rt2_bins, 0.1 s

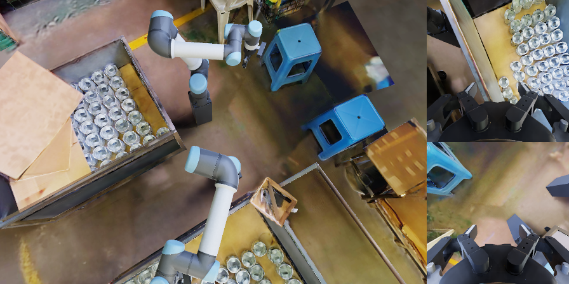R -329 -282 488, 2 1 -100, 68 73 2, 85. L 420 661 580, -15 1 -99, 20 98 -2, 85. Camera 173 447 1809, -9 -23 -97, -93 36 0

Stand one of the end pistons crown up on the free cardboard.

0 128 128 128 128 128 128 0 115 137 122 129 134 140 0
